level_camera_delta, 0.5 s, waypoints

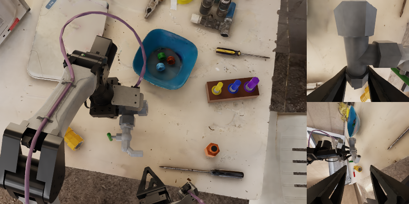R -6 858 22, -21 45 87, 24 88 -40, 52. L -108 922 207, 19 97 -17, -3 -17 -99, 40. Camera 990, 0 97 24, 100 0 0

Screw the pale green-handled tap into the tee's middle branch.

R500500500500500500501 L474523542520525516460
